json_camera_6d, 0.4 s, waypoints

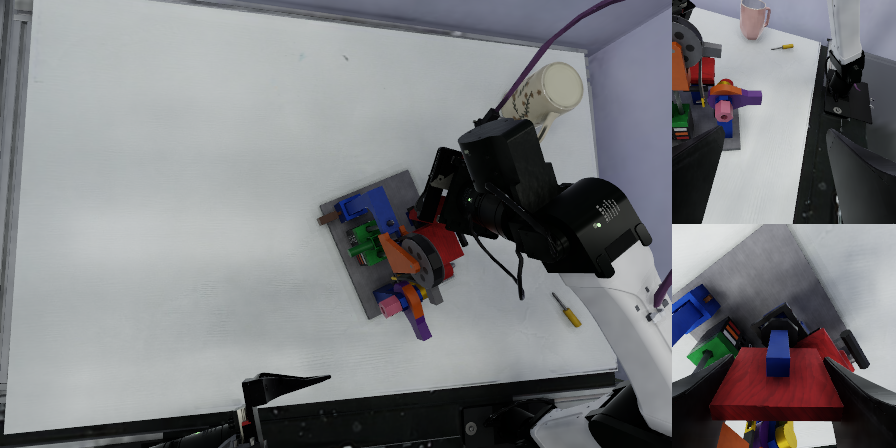R 159 -23 601, -15 -26 95, 95 21 21, 64. L -7 204 412, 96 -20 20, 25 94 -25, 76. Camera 700, 23 -12 -97
{"right": {"position": [0.159, -0.023, 0.601], "rotation": [0.257, -0.943, -0.213, 0.954, 0.213, 0.211], "gripper": 0.064}, "left": {"position": [-0.007, 0.204, 0.412], "rotation": [0.141, -0.292, -0.946, 0.251, 0.935, -0.251], "gripper": 0.076}}

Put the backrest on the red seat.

{"right": {"position": [0.158, -0.021, 0.601], "rotation": [0.017, -0.963, -0.270, 0.967, -0.052, 0.248], "gripper": 0.024}, "left": {"position": [-0.007, 0.204, 0.412], "rotation": [0.141, -0.292, -0.946, 0.250, 0.935, -0.251], "gripper": 0.076}}
